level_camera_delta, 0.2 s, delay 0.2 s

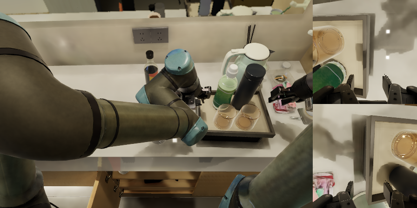R 446 700 485, -24 93 27, -97 -26 2, 55. L 128 702 498, 28 93 23, -96 26 8, 53. Camera 864, -3 82 57, 100 4 0

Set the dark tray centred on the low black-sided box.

R543442480500500500532 L454442487501500501534
